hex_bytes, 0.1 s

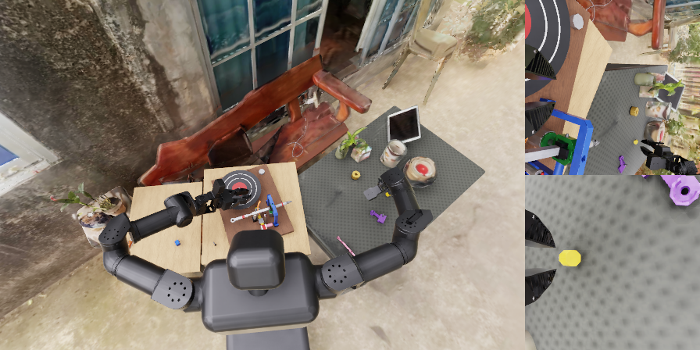R 639 1239 590, 43 88 18, -38 0 93, 22. L -93 1134 525, 82 43 39, 48 -12 -87, 24. Camera 1300, -2 87 49, 100 2 0

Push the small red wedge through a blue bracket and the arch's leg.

800800800800800800C4E7E17797088967F16FFBDA
